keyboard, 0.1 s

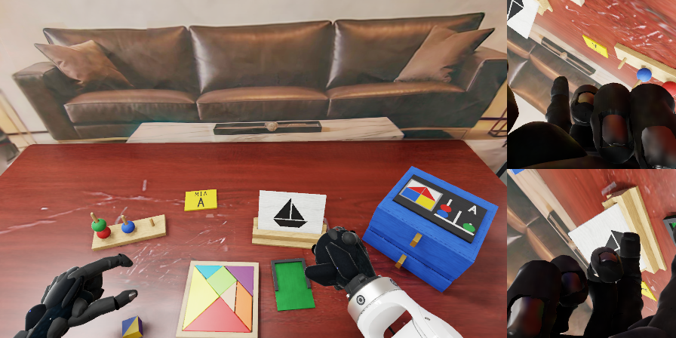R 163 524 278, 17 94 28, 19 25 -95, 30, tips -56 -135 167, -27 -170 162, -30 -151 102, -14 -149 95, -3 -130 70. L -223 486 225, 87 30 39, -42 3 91, 49, tips -39 126 204, -19 178 195, -1 133 118, 2 131 100, 14 126 83. Camera 616, 0 68 73, 100 0 0

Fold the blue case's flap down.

R> d11 r3 q3 l1 x1 L> z2
